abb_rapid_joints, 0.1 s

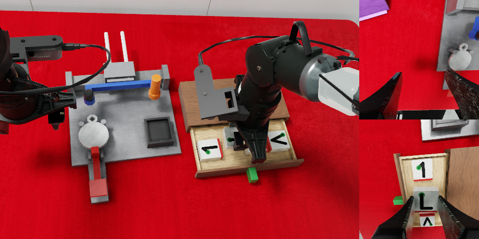R joints 19 103 -62 -1 54 -73, 295 -220 72, 0 1 -100, 100 -1 0, 39. L joints -25 103 -70 -4 59 -27, 321 145 102, 7 0 -100, 7 -100 0, 74. Camera 4 4 690, 46 -17 -87, -11 -99 13
T_ROB_R: MoveAbsJ [18.7,102.6,-61.6,-1.0,53.7,-73.0], vmax, fine, tool0;
T_ROB_R: g_MoveTo 39.3;
T_ROB_L: MoveAbsJ [-24.9,102.5,-70.4,-4.0,58.5,-26.9], vmax, fine, tool0;
T_ROB_L: g_MoveTo 73.9;

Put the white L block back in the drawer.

T_ROB_R: MoveAbsJ [18.3,103.6,-60.7,-1.7,51.9,-75.6], vmax, fine, tool0;
T_ROB_R: g_MoveTo 25.6;
T_ROB_L: g_MoveTo 74.2;
